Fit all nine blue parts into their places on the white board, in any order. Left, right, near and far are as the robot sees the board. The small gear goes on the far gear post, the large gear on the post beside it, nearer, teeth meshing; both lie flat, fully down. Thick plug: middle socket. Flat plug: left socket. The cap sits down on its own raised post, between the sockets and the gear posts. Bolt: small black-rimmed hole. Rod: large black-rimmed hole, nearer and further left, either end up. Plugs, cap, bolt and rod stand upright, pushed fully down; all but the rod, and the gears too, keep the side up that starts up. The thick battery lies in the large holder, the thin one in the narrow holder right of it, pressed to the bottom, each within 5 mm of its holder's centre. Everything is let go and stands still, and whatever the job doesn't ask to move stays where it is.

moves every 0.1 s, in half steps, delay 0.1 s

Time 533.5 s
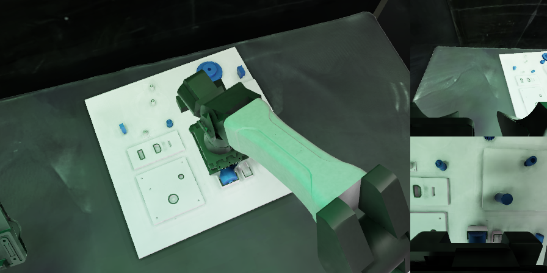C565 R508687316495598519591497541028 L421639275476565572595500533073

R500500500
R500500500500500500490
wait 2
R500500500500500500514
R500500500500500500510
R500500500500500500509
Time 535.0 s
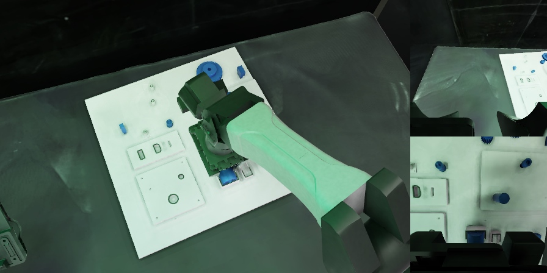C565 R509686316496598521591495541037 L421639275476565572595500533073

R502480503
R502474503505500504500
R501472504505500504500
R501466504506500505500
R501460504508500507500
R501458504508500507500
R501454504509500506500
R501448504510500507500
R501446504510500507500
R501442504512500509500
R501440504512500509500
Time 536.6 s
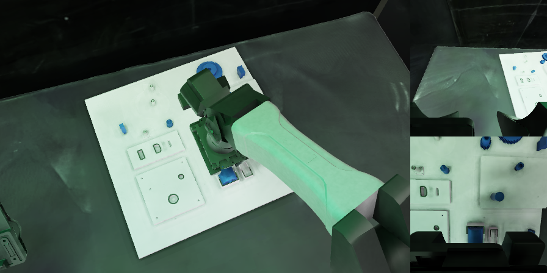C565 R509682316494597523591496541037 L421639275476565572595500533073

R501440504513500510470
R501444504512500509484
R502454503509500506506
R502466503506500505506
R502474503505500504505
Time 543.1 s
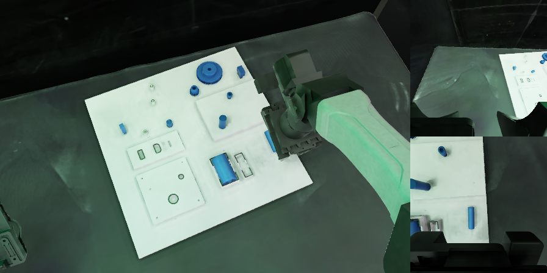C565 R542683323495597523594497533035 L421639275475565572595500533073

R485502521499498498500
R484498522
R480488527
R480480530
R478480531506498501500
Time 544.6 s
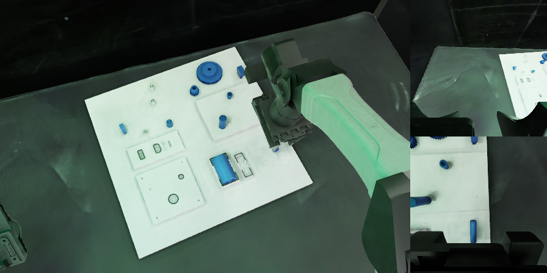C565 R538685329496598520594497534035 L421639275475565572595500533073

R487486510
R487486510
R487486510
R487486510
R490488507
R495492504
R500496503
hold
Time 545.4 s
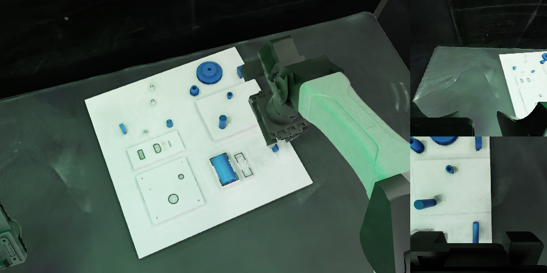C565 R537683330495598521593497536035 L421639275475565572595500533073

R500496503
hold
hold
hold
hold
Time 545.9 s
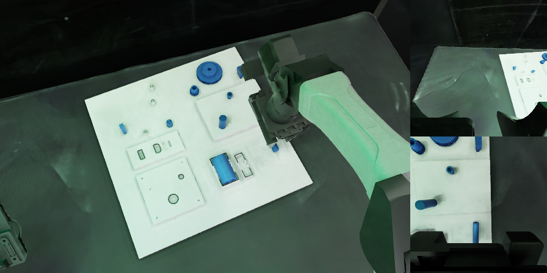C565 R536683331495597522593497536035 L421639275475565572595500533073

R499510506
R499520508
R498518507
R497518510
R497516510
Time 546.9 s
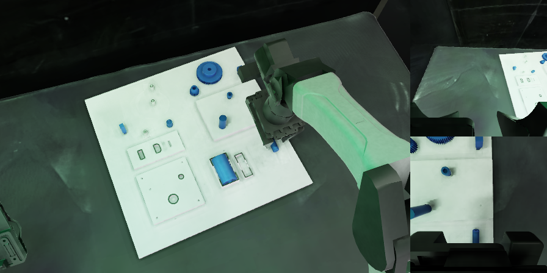C565 R536688333495598521593497536035 L421639275475565572595500533073

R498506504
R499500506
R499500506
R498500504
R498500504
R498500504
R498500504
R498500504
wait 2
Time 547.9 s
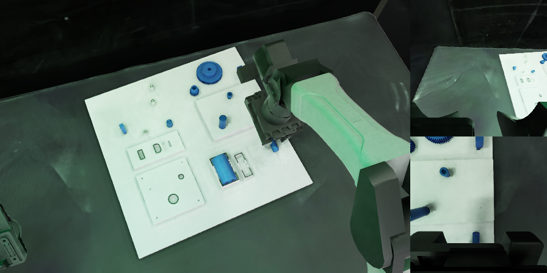C565 R535689333495598521593497536035 L421639275475565572595500533073

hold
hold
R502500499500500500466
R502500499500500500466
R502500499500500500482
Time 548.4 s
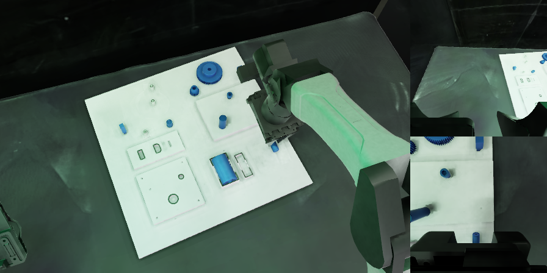C565 R535689334495597522593497536011 L421639275475565572595500533073

R502500499500500500490
R503500498498500501490
R503500498498500501490
R502484499504500502490
R502468503507500502490
R501444504512500503490
R501420504516500505490
R481412484512498503490
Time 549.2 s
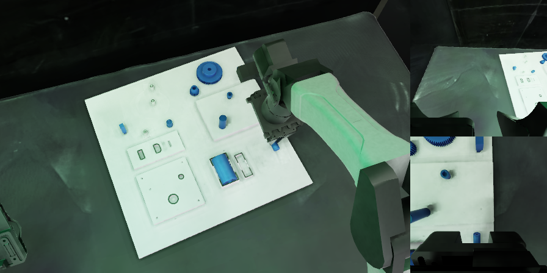C565 R535689334495597522593497536011 L421639275475565572595500533073

R461412464507496502490
R455428466507496502490
R450444463503498500490
R457452459500500500490
R460456460500502500490
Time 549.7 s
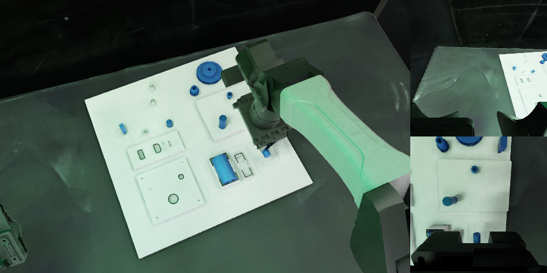C565 R528681326494598519591497541011 L421639275475565572595500533073

R463466470501502502490
R471470477503502500490
R480472487503504500490
R490480493
R493488498503504500490
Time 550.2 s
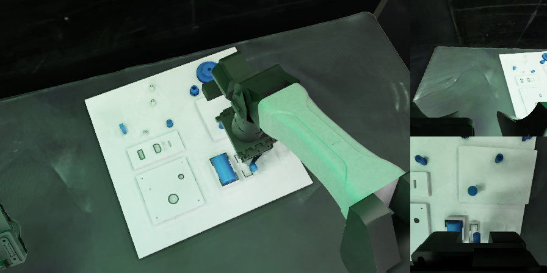C565 R521681319496599514590498543011 L421639275475565572595500533073

R496494498
R496500498502504499490
R499504498
R500510497499504498490
R502514496
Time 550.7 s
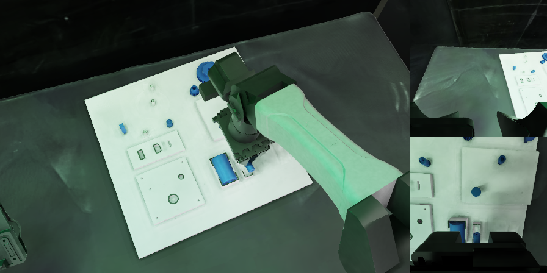C565 R519681319495599515590498543011 L421639275475565572595500533073

R505514494496502495490
R505514494496502495490
R507514492496502495490
R507512492496502495490
R507510492496502495490
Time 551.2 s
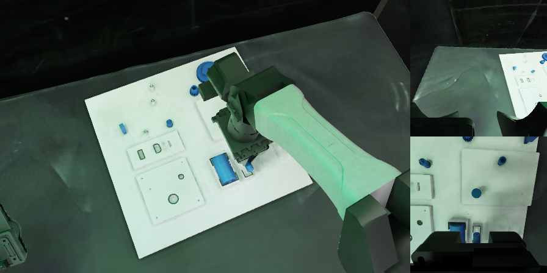C565 R519681319496599515590497543011 L421639275475565572595500533073

R507510492496502495490
R505510494
R505510494
R505510494
R505508494
R505508494
R505508494
R505506494
R505504494
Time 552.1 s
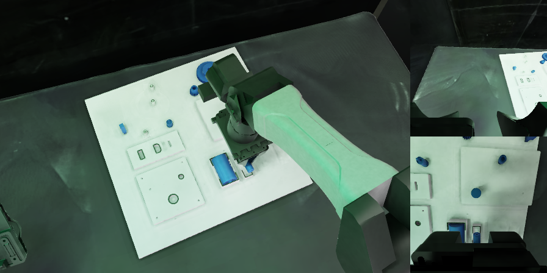C565 R519682319497599515590497542011 L421639275475565572595500533073

R505504494
R505504494
R505504494
R505504494
R504504495
R504504495
R502504496
R502504496
R502504496
R502504496
R502504496
R502504496
R502504496
R500508500
R497512502498502501490
R497518502
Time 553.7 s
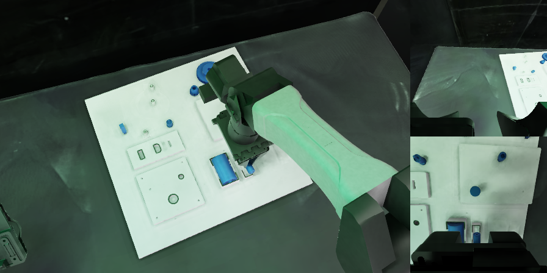C565 R520682318497599514591496542011 L421639275475565572595500533073

R495520504497500500490
R497518502
R497518502497500500490
R497514502
R497514502497500500490
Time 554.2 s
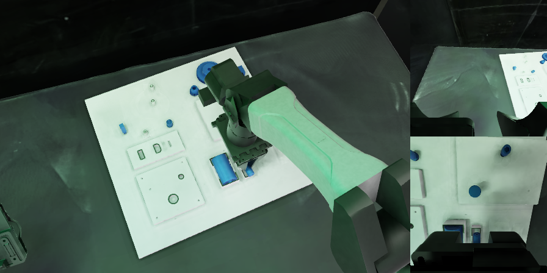C565 R520686318499599512591496542011 L421639275475565572595500533073

R498516501
R498518501496500501490
R500500500500500500490
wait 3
R498500504
R498498507503500500490
R494498509504500502490
R494498512505500504490
R492496513508500504490
R492494516508500504490
R492496516509500506490
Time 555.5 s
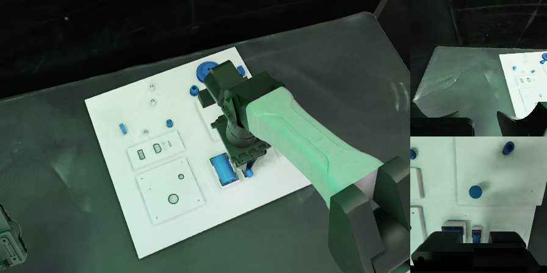C565 R520687318499599511591496542011 L421639275475565572595500533073

R492494516509500506490
R498496504508500504490
R499496498512500506490
R502492496513502508490
R502492493513502508490
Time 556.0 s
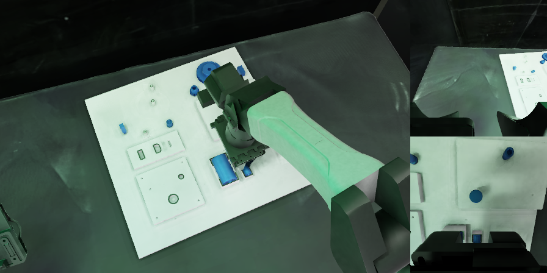C565 R519688319496599516591497542011 L421639275475565572595500533073

R503498490507502502490
R504504489
R504506489499500498490
R505512486
R505518486493500498490
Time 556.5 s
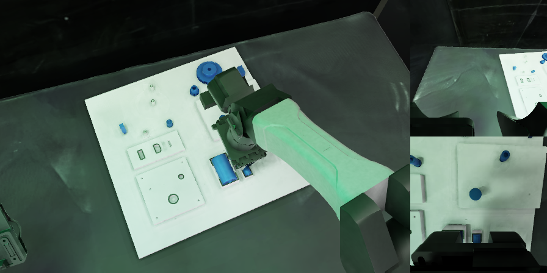C565 R519688319495598520591497541011 L421639275475565572595500533073

R506520485493500498490
R506526485492500496490
R507532482489500496490
R507534482489500496490
R500500500500500500490
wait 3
R500502500500500500514
R500502500500500500510
R500502500500500500509
R491502494
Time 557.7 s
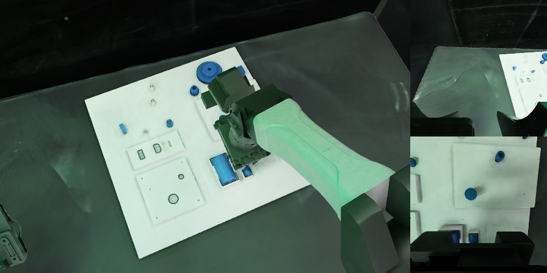C565 R520688320497598522591494540021 L421639275475565572595500533073

R493502498
R496502498
R496502498
R498496497
R499492496
R502488496
R502482496501498504500
R500476497
R500472497502498506500
R499466498505498506500
R499460498506498508500
R500458497506498508500
R499452498506498508500
R499446498507498510500
R497442500510498510500
R497438500510498510487
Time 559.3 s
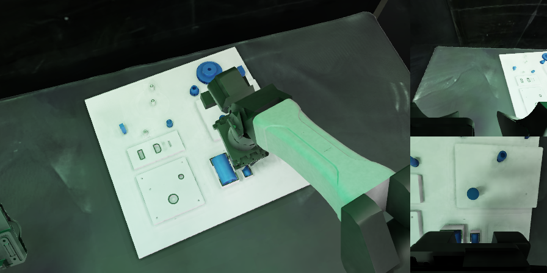C565 R520687319496598521591495540019 L421639275475565572595500533073

R497438500511498512487
R496444505513498510500
R498456504509498508506
R500468503508498507505
R500476503505498506505
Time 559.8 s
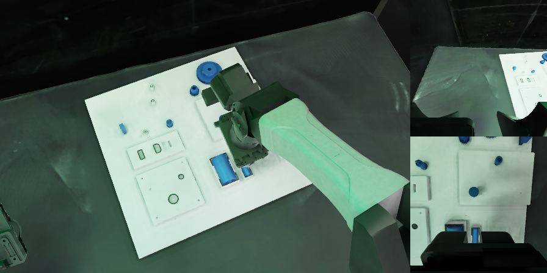C565 R520684319494597523591496540001 L421639275475565572595500533073

R498482501504498505505
R498486501502498503505
R500492503502498503505
R500498503501498502505
R500502503500498503505
R500508503498498501505
R500512503497498500505
R500516503497498500505
R501516504497500500505
R501514504498500501505
R499512506498500501505
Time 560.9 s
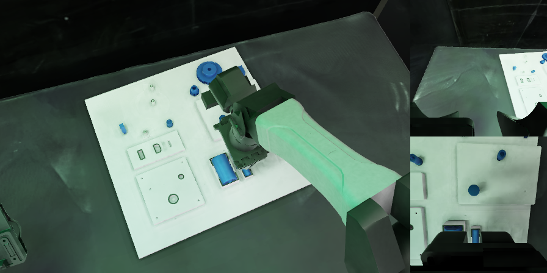C565 R520687318496598520591496541001 L421639275475565572595500533073

R499512506498498501505
R500516503498498501505
R500514503498498501505
R500518503497498500505
R501524502494500499505
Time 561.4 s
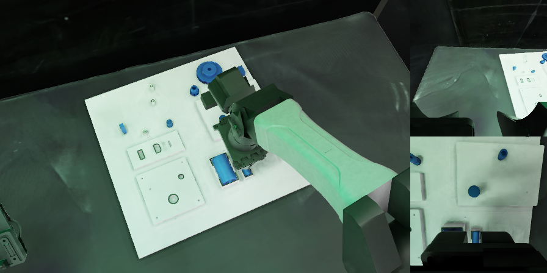C565 R520687319496598520591496541001 L421639275475565572595500533073

R501524502494500499505
R501530502494498499505
R501536502493498498505
R501536502493498498505
R501540502493498498505
R500500500500500500505
R500500500500500500505
R501500502500500500505
R500498500500500500505
R500496500500500500505
R500494500500500500505
R500492500500500500505
R500492500500500500505
R498478504504500505505
R496462505508500507505
R496440508512500509505
R496416508517500510505
R492386516524500515537
R488362524530500517537
R475370553533500521522
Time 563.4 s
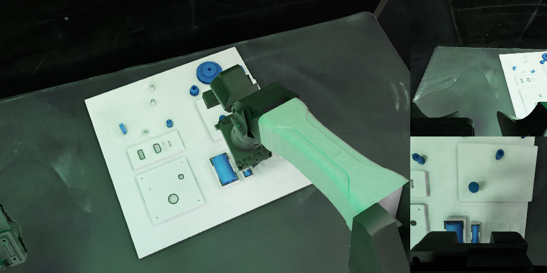C565 R520682317495598521591496541027 L421639275475565572595500533073

R466388575534500519500
R474422562526500515500
R476454562520498510500
R476478565515498506500
R477484569515498506500
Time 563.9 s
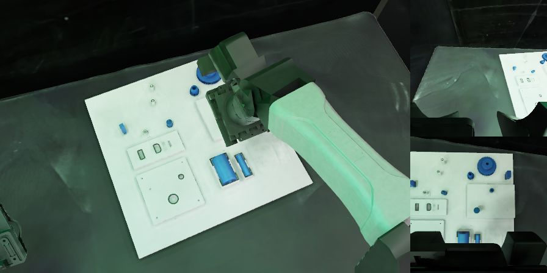C565 R514668329486592536592498540038 L421639275475565572595500533073

R482494560512498506500
R489498553511498504500
R493496545511500504500
R498500534507500502500
R499498528504498502500
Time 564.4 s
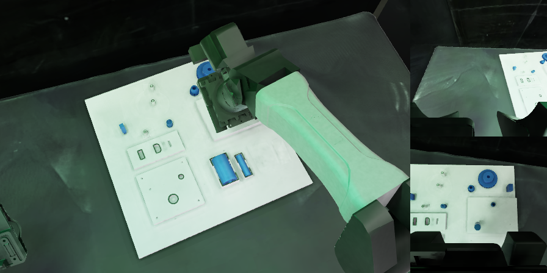C565 R510671336485591539592498540038 L421639275475565572595500533073

R500498527
R501500524503498500500
R502494523
R502496523
R503496520503500500500
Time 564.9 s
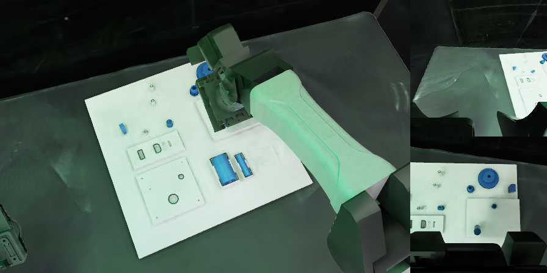C565 R510674337486592538591498540038 L421639275475565572595500533073

R503496518
R503494518
R504490515
R505488516
R505488516
R504488515
R504488515
R504488515
R504488515
R504488515
R504488515
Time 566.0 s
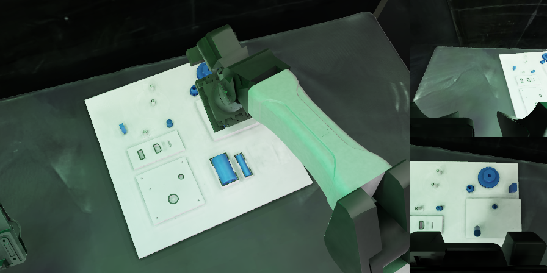C565 R510675338486592537592498540038 L421639275475565572595500533073

R502488513
R499492508
R496496505
R498496504
R498496504
R498496504
R498496504
R498496504
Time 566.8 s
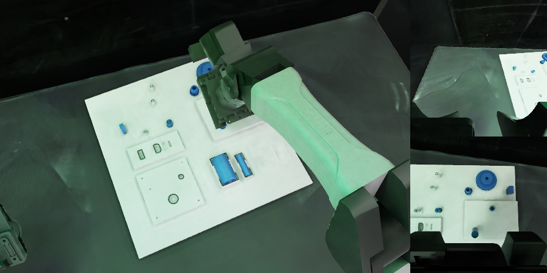C565 R511674339486591538592498540038 L421639275475565572595500533073

hold
hold
hold
hold
R498516504
R496528508499500498500
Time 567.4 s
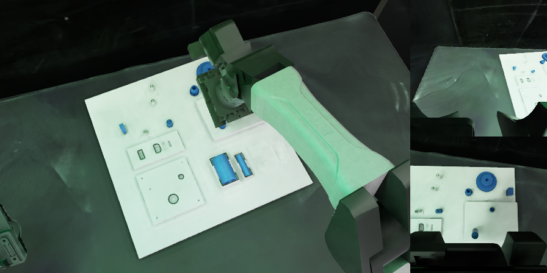C565 R510674340485591539591497540038 L421639275475565572595500533073

R496528505
R498532501
R498526504
R497524502497500500500
R500528497495500496500
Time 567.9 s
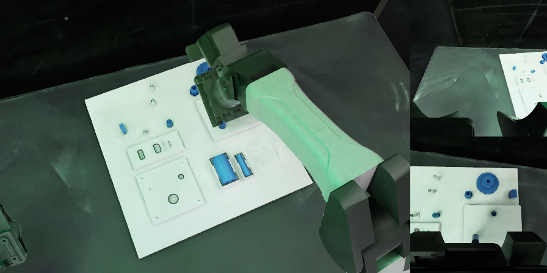C565 R509678342485591539591497540038 L421639275475565572595500533073

R500528497495500496500
R500522500
R497514502
R497514502
R498514501
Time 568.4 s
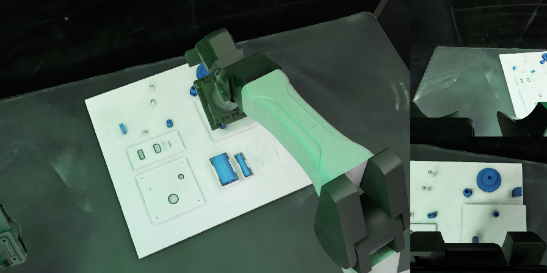C565 R509682342486592538591497540038 L421639275475565572595500533073

R499512498
R502510496
R502508496
R502508496
R502508496
R502508496
R502508496
R501508494
R501508494
R502508496
R501508494
R502508496
R502508496
R501508494
R501508494
R501508494
R501508494
R502508496
R501508494
